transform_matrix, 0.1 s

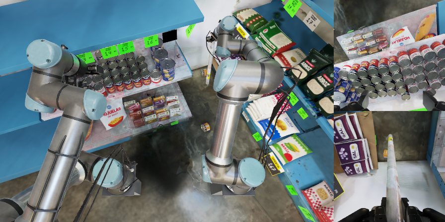R 851 -252 651, 54 2 -84, -23 97 -12, 28. L 367 375 932, 47 1 -88, -3 100 0, 88. Camera -148 40 1589, 45 1 -89, 0 -100 -2
right matrix: -0.813 -0.227 0.536 0.851 -0.255 0.967 0.022 -0.252 -0.523 -0.118 -0.844 0.651; gripper: 0.028
left matrix: -0.880 -0.026 0.475 0.367 -0.023 1.000 0.013 0.375 -0.475 0.000 -0.880 0.932; gripper: 0.088

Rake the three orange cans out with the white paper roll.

right matrix: -0.734 -0.157 0.661 0.912 -0.210 0.978 -0.001 -0.235 -0.646 -0.140 -0.750 0.692; gripper: 0.000
